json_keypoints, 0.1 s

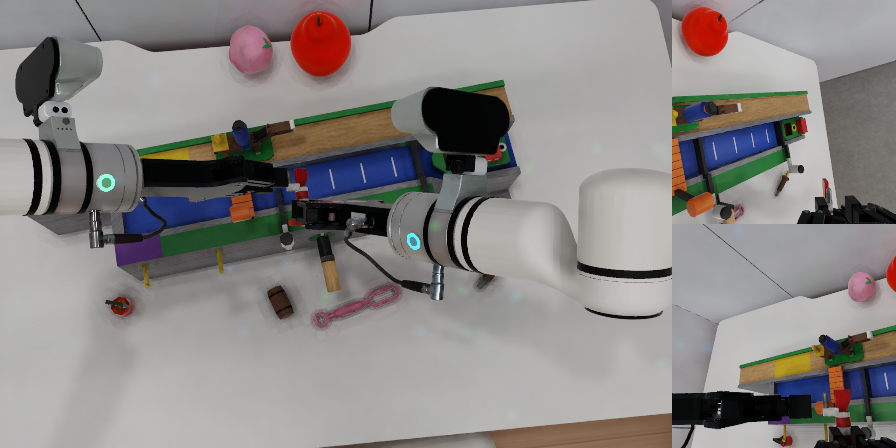R 354 53 270, 36 61 -71, 12 -78 -61, 11. L 379 88 295, 9 -78 -62, -10 -63 77, 20. Camera 165 48 932, 25 -3 -97, -12 -99 0
{"right": {"points": [310.8, -19.8, 354.9, 351.8, 65.2, 279.1, 355.4, 40.6, 260.0]}, "left": {"points": [368.0, 181.4, 369.5, 376.9, 75.2, 310.7, 381.0, 100.2, 279.8]}}

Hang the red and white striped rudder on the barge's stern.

{"right": {"points": [310.9, -19.8, 355.0, 352.5, 60.7, 275.6, 354.8, 45.0, 263.4]}, "left": {"points": [370.1, 173.2, 362.9, 377.7, 67.5, 303.2, 381.7, 92.5, 272.7]}}
